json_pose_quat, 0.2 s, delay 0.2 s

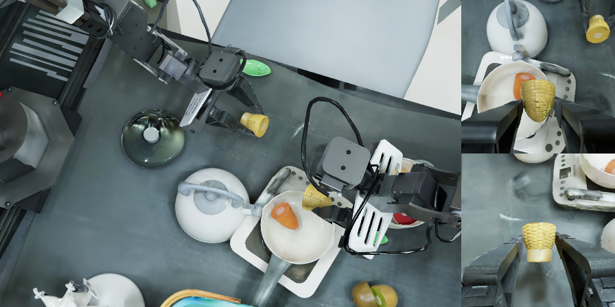R -160 -82 60, 12 87 -49, 99 -15 -2, 32. L -43 52 129, -4 -58 -82, -100 8 -1, 31. Camera 143 -33 783, -31 -9 -95, -30 95 1
{"right": {"position": [-0.160, -0.082, 0.060], "rotation": [0.337, -0.658, -0.557, -0.378], "gripper": 0.032}, "left": {"position": [-0.043, 0.052, 0.129], "rotation": [0.220, 0.646, -0.700, 0.208], "gripper": 0.031}}

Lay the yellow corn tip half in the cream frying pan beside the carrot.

{"right": {"position": [-0.163, -0.085, 0.028], "rotation": [0.306, -0.676, -0.563, -0.363], "gripper": 0.000}, "left": {"position": [-0.012, 0.066, 0.079], "rotation": [0.208, 0.664, -0.687, 0.208], "gripper": 0.000}}
